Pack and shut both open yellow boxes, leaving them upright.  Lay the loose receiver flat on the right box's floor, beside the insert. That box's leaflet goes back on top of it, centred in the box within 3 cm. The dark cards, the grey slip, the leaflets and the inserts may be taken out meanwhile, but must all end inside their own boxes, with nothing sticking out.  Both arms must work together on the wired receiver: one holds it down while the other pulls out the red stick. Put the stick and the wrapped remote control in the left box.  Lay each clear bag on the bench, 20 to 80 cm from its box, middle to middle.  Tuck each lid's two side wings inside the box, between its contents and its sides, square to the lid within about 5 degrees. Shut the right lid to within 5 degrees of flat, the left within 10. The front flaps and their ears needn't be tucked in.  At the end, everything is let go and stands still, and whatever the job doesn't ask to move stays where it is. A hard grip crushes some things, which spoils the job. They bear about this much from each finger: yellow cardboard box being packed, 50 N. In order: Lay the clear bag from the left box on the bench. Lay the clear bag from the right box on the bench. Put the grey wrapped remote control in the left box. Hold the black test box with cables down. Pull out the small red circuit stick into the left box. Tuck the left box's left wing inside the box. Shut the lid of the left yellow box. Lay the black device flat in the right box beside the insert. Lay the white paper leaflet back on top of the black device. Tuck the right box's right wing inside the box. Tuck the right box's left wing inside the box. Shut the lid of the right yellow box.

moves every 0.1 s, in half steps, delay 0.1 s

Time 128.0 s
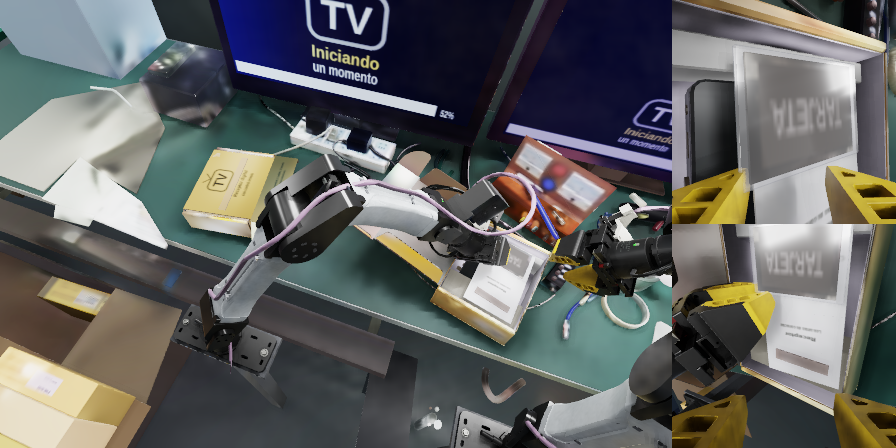C556 R599647327452582531567557453044 L582673344567574503566443452040

R486498540510472491500 L411414506506498513500
R487498538510474491500 L434432509505498509500
R483500544511466488500 L444442510509512508500
R483502544515462487500 L449454506514526510500
R479500558518454484500 L443458500516538511500
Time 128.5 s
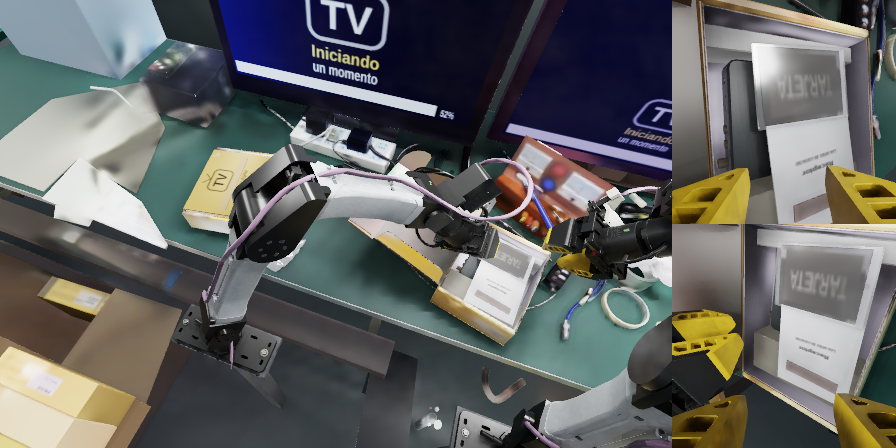C556 R597646334452582529575556465044 L572663344562578505568449446040

R475502559517452482500 L442446498518546509500
R478502560517452482500 L448434494519550506500
R478502560518452479500 L449432492519552506500
R479502558518450479500 L452430489518554504500
R476502554516450480500 L452430489518554504500
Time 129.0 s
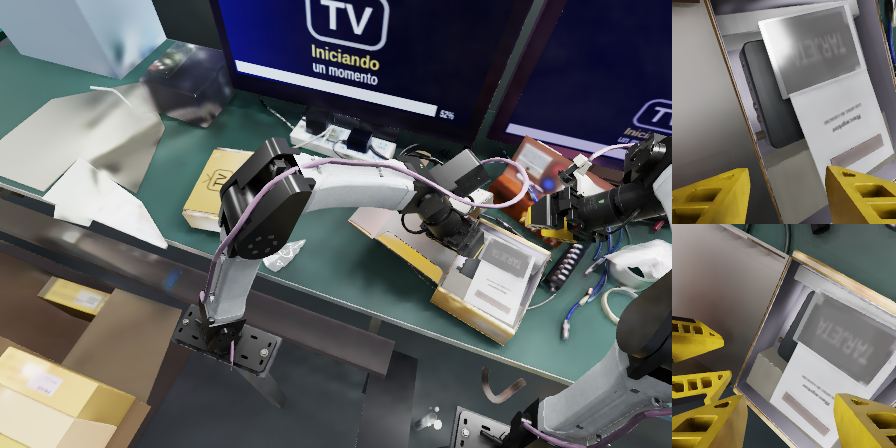C556 R593645348453584526586550495044 L564661345556583498554462425040

R475502552516450480500 L450432489518554504500
R474504549515450480500 L448432490518554504500
R471506545513450481500 L446434489518554504500
R471508545513450481500 L445436487518554504500
R468510542511450482500 L445438487516554505500
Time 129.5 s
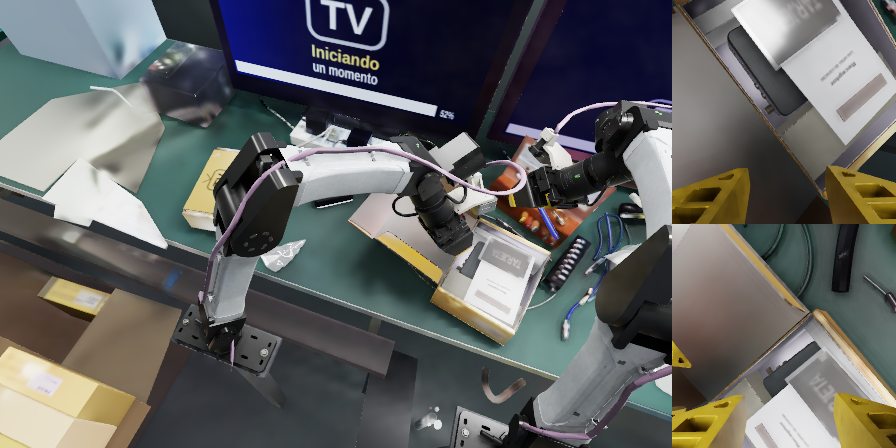C556 R588643361456587524589537527044 L557656344549586491528474408040

R466510539511450482500 L445440487516554503500
R464512537510448480500 L443442487516554503500
R461514534510448480500 L441446486516552505500
R456520532510448480500 L440446484516552505500
R453524528510450480500 L441444486516552505500
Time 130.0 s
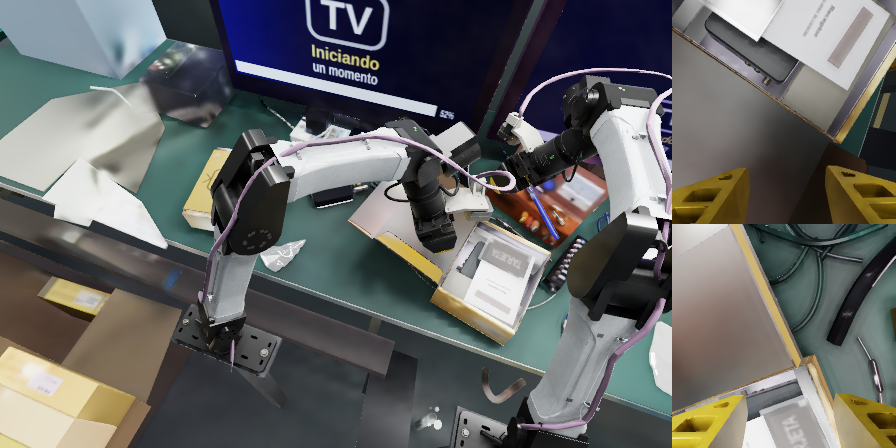C556 R581643372460589522580522556044 L550653343541590486497486401040

R447534530510450480500 L439446489516552505500
R444538533510450480500 L438450491518552504500
R450558527506460485500 L436458490519552506500
R458574518503470489500 L434462490519552506500
R470586510499482492500 L434470492519550506500
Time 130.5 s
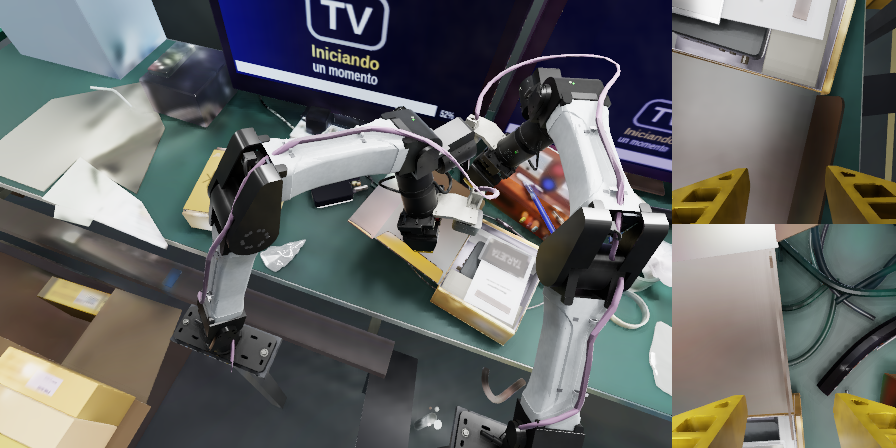C556 R570648379464591519563509578044 L543651342532593483465495407040

R474590511500490494500 L434480492519550506500
R484558514505494496500 L448502494515536506500
R488524515508496497500 L458518495508524506500
R494500515509498497500 L473522496503512503500
R496498508506498498500 L485506499502506499500
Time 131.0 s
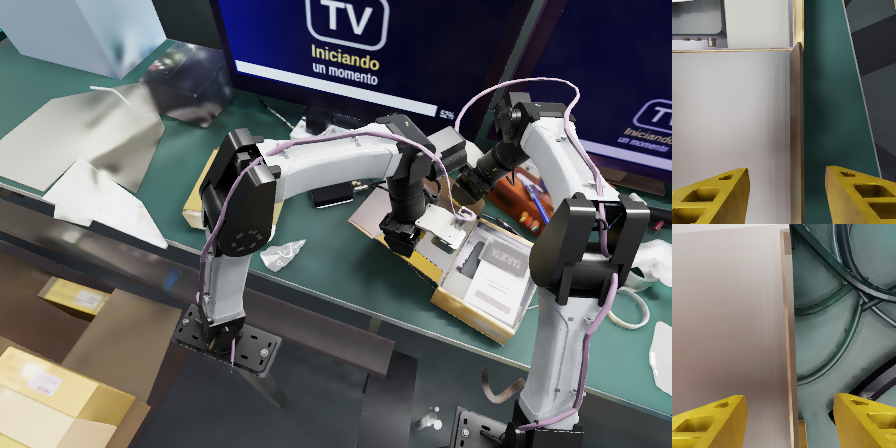C556 R567661380465592515559509580044 L537655341524596485442501418040

R496498501 L492500501
R495498497 L492500501
R495500497 L489504497
R494500496 L488504496
R497496497 L489502497
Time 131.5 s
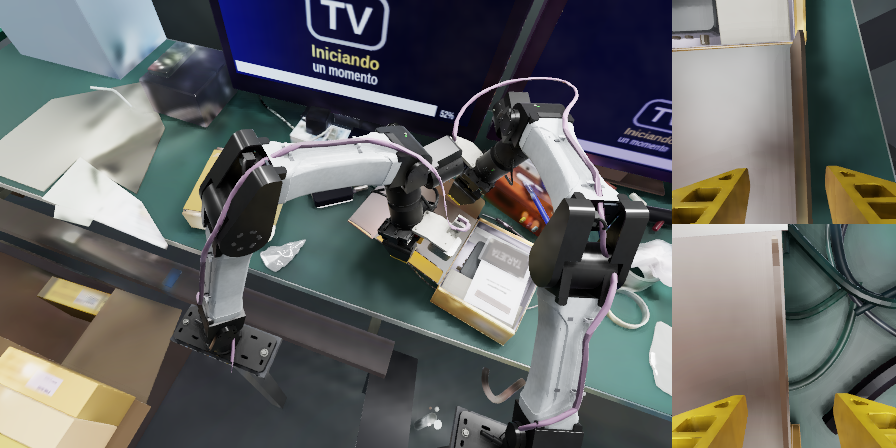C556 R567661381465592516559508581044 L537659342525596486440503420040

R499494498 L491502497
R502490499 L488506496
R502490499 L487504494
R502492499 L485500494495498504500
R502494499 L485494494495498504500
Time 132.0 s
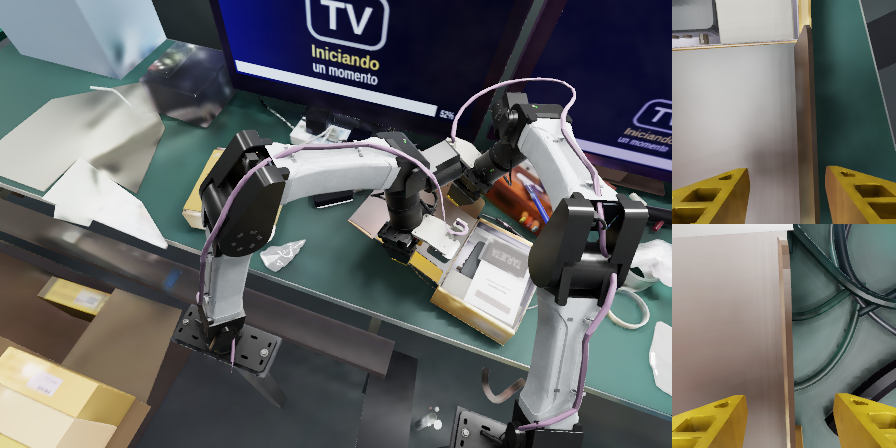C556 R566661381465592516558508581044 L538661342526596486440505420040

L485494494495498504500
L485494492495498504500
L485494492495498504500
L485494492495498504500
L485494494495498504500
L488494496
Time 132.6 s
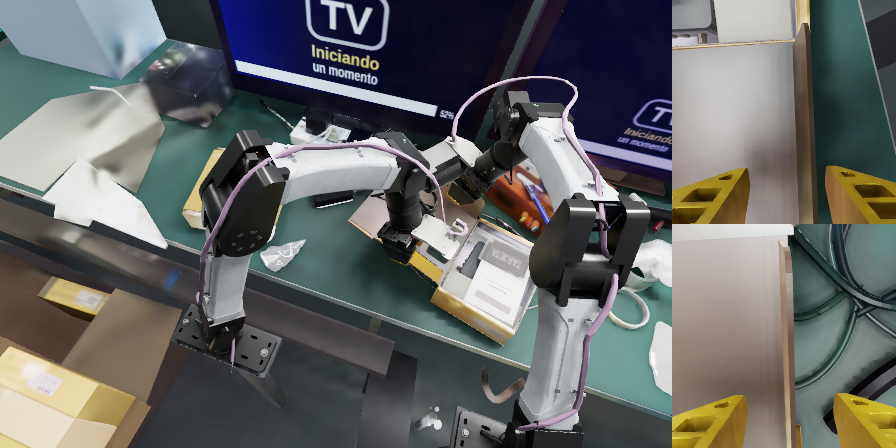C556 R566660381465592517558507581044 L537661342525596486440504420040

L492492496
L497492499
L501492497
L502492499
L502492499
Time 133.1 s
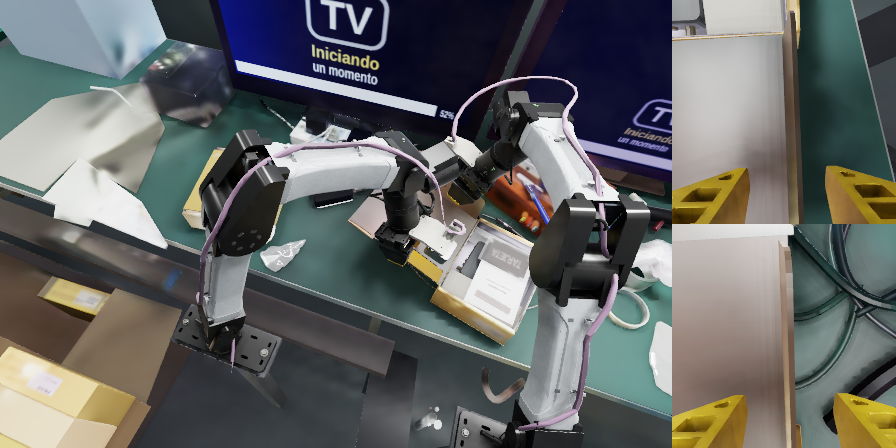C556 R566660381465592517558507581044 L536662341523596484440501420040

L502494499
L502496499
hold
hold
hold
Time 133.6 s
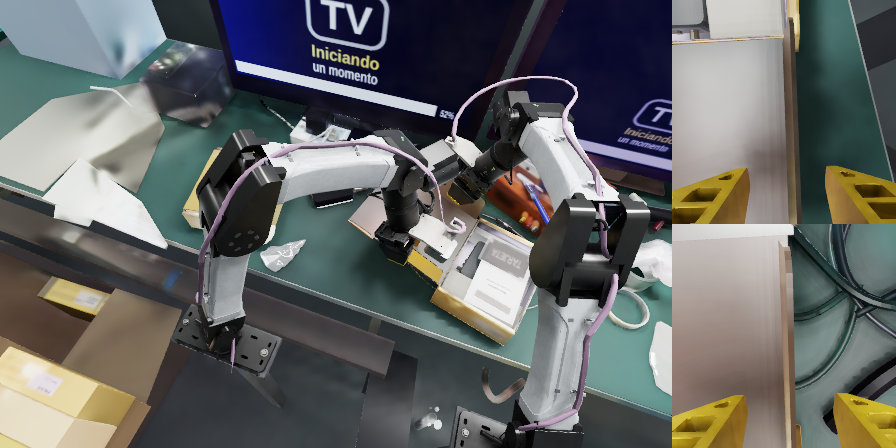C556 R566660381465592517558507581044 L536661341524596484440502420040

R498502501500500500462 L501502502500500500466
R498502501499500498462 L501500502500500500466
R498502501499500498483 L501500502500500500484
hold
hold
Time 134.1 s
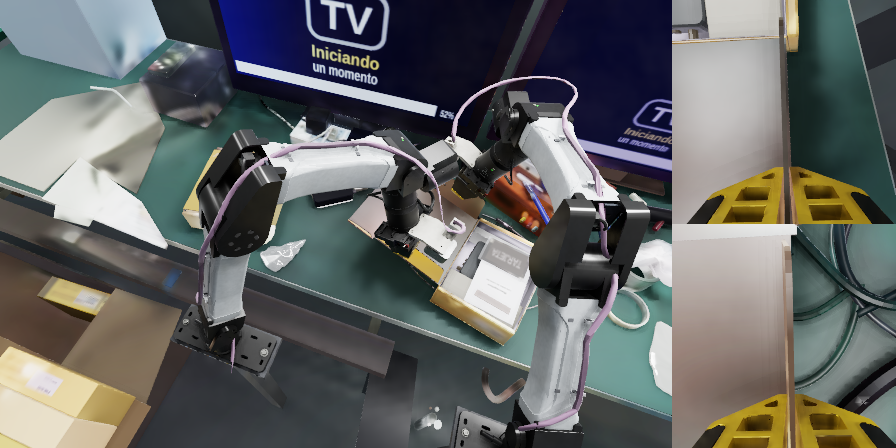C556 R566660380465592516558507581003 L536661341524596484440502420002

hold
hold
hold
hold
hold
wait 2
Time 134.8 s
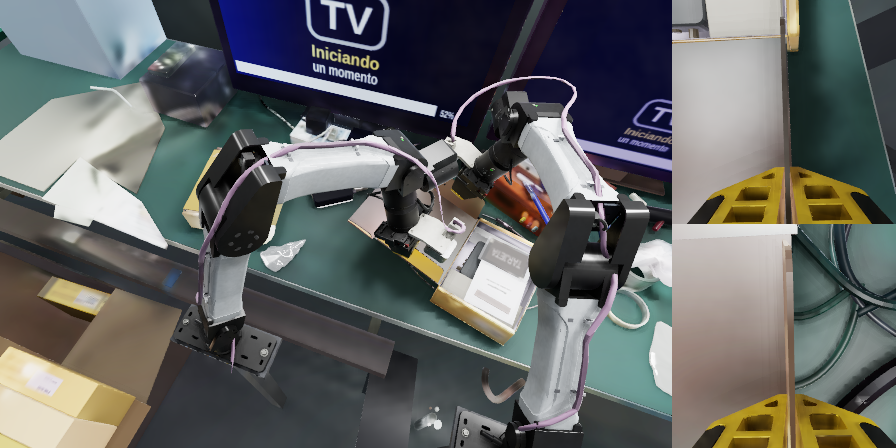C556 R566661380466593516558507581003 L536661341524596484441502420002

R500500500
R497500499
hold
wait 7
R499496498
R499494498
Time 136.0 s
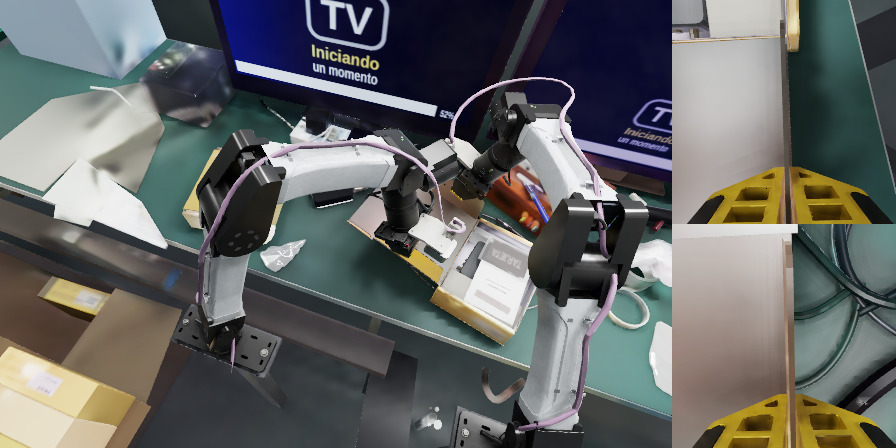C556 R566661380467593516558507581003 L536661341524596484441502420002

R499496498
R499496498504502499500
R499496498
R498494501
R499494503
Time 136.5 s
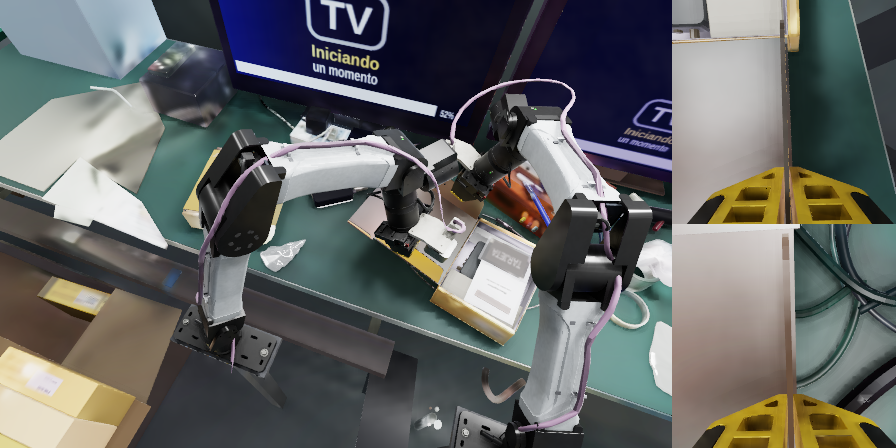C556 R566661380467593517559506581002 L536660341524596484441502420002

R497498503
R499498503
R499498503
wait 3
R501498502502498499528 L500502500500500500524
R501498502502498499528 L500502500500500500524
R500500500500498500515 L500502500500500500513
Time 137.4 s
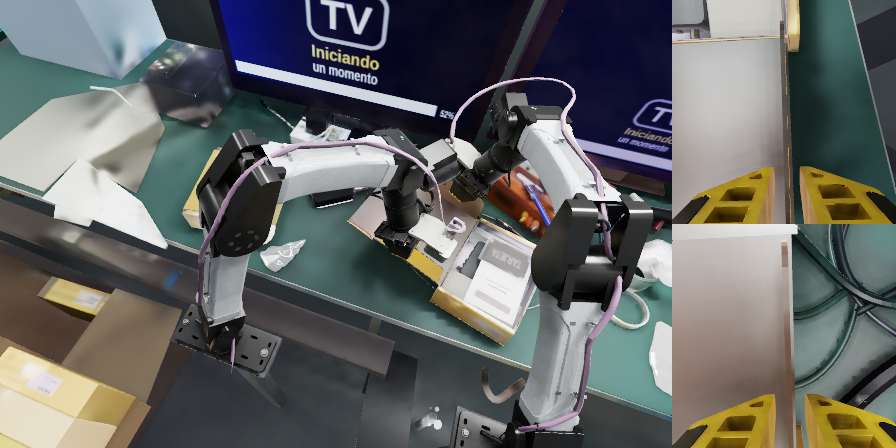C556 R566661380467593518559505581022 L536660341524596484441502420019

hold
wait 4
R507476496 L498478501
R515452493 L494452502
R524436484498504501500 L491428503
R534438470496506501500 L485418499502500499500
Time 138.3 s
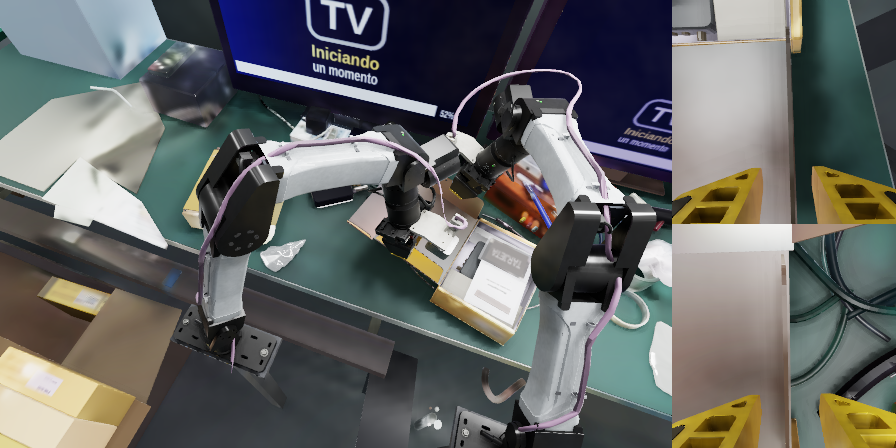C556 R566655381467592521558502582030 L536657342525596485441503419026

R546464443491516505500 L475438487509500497500
R560476427492526509500 L465454478519502494500
R564484420496532512500 L464460474526502489500
R560488434501536515500 L472468480533500485500
R555492444503536516500 L484480484535500480500
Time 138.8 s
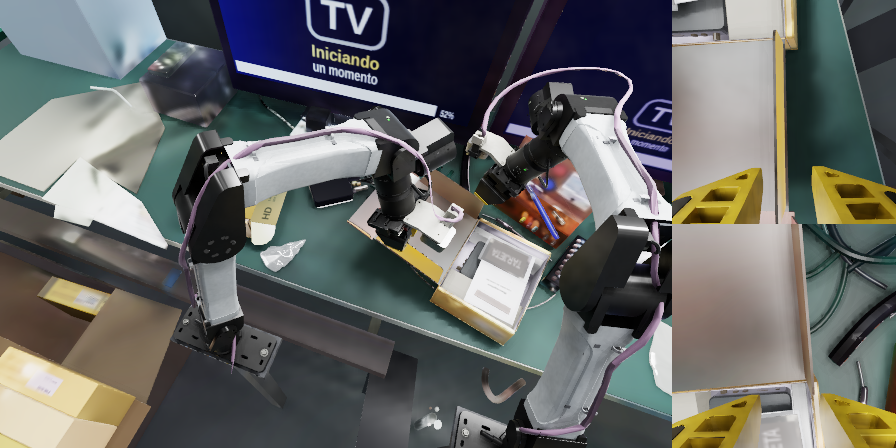C556 R576647368468592521566506575030 L532648340529595491441511420026

R551498449503536516500 L489490491535498480500
R550500448503536516500 L491494497537496479500
R551498445503536516500 L496494501539494477500
R551496445503536516500 L498494501538494475500
R551496445503536516500 L501496502540494474500
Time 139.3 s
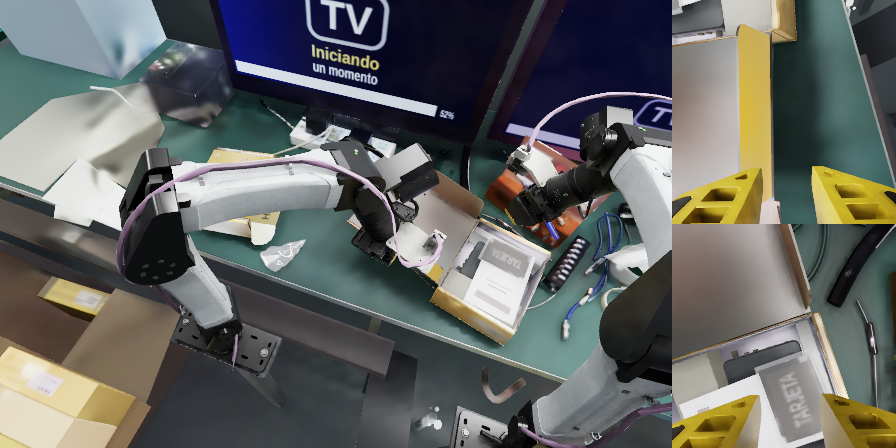C556 R587644355469590530581509558030 L527649336537593507440529425026

R551498443503536516500 L501498504539494472500
R548500442501534516500 L501500504539494472500
R549500439502534518500 L502502506539494470500
R549500437502534518500 L507502508540492468500
R547502438500534519500 L507500508540492468500
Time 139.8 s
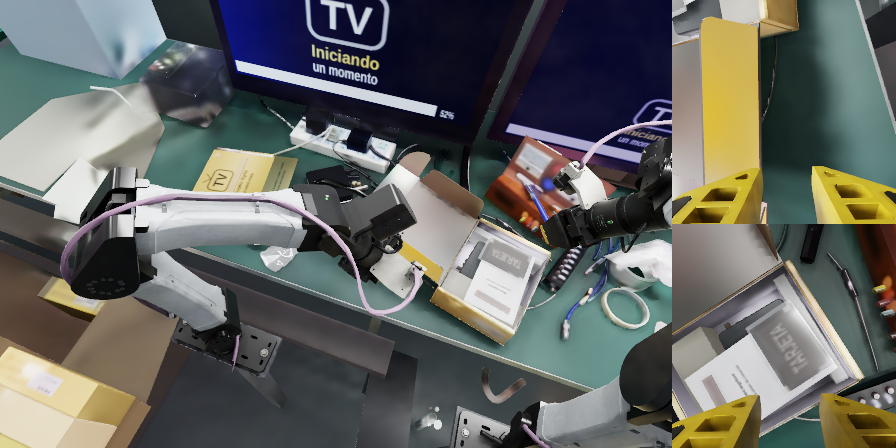C556 R599642342472588539591512539030 L523655333546586523443549434026

R544502437500534519500 L509500510540492468500
R543504433500534519500 L510500511539492466500
R541506432499532522500 L509500514539492464500
R540504430499532522500 L508502516539492464500
R540504430499532522500 L511498520541494463500
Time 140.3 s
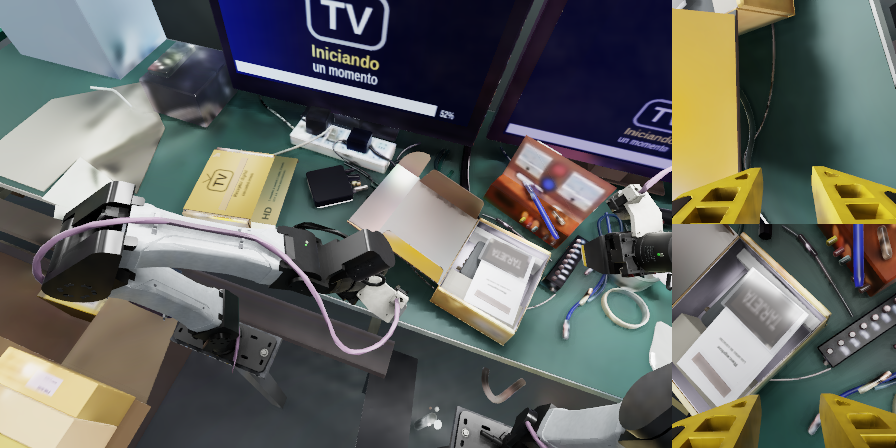C556 R611639328478585547597516517030 L520664331554575539448566445026

R536506431499530522500 L513494519540494461500
R534504432501528521500 L513492525540496461500
R531504435501526521500 L513488527537496460500
R525506443501522521500 L514486529534496463500
R517506454502516518500 L515480525530496465500
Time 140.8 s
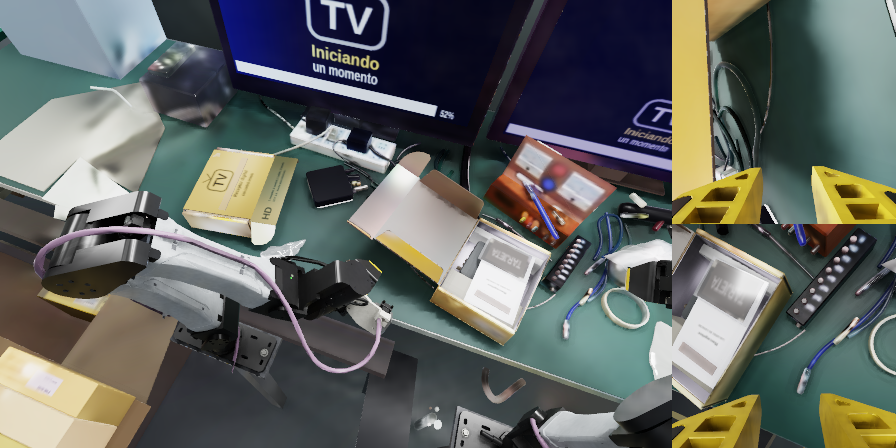C556 R622638314484584552597522495030 L518672333562560550455580460026

R502506474503508516500 L516474528529498465500
R494506489503504514500 L514470531525498467500
R491506499504500511500 L512470530523498469500
R492506501504500511500 L511466528520498470500
R492506503503500509500 L512464523518498471500
